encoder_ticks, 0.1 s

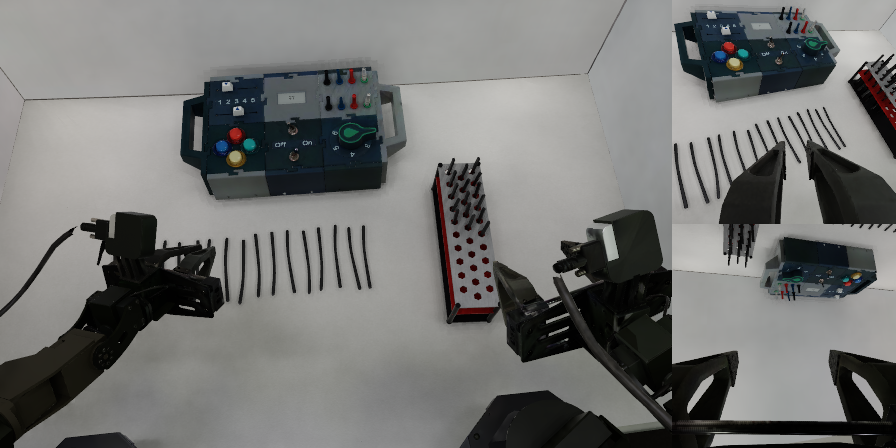R joints 31 -72 46 -17 63 20, 168 -247 386, 79 22 -57, -23 97 6, 71. L joints -31 -29 63 -20 -1 2, 279 121 235, 71 -44 -55, -38 -90 23, 15. Camera -31 -39 931, 43 -2 -90, -9 -100 -2
2403,1225,2577,1859,2767,2281,71,1695,1722,2768,1825,2034,2076,15

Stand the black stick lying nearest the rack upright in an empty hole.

2403,1225,2577,1859,2767,2281,71,1612,1826,2757,1567,1915,2271,15
